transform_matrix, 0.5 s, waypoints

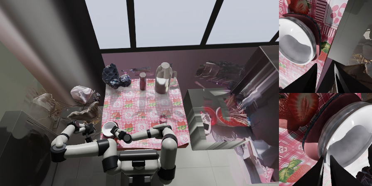R 313 214 82, 39 33 -86, 44 75 49, 10. L 301 388 129, 15 -35 -92, -26 89 -38, 28. Camera -146 -22 1347, 56 1 -83, -1 -100 -3
right matrix: -0.807 0.441 0.392 0.313 0.571 0.753 0.329 0.214 -0.151 0.489 -0.859 0.082; gripper: 0.010
left matrix: -0.952 -0.264 0.155 0.301 -0.302 0.887 -0.348 0.388 -0.045 -0.378 -0.925 0.129; gripper: 0.028

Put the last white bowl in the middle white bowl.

right matrix: -0.811 0.434 0.393 0.312 0.566 0.751 0.340 0.222 -0.147 0.498 -0.855 0.086; gripper: 0.016
left matrix: -0.952 -0.263 0.153 0.302 -0.301 0.888 -0.348 0.388 -0.044 -0.377 -0.925 0.129; gripper: 0.029
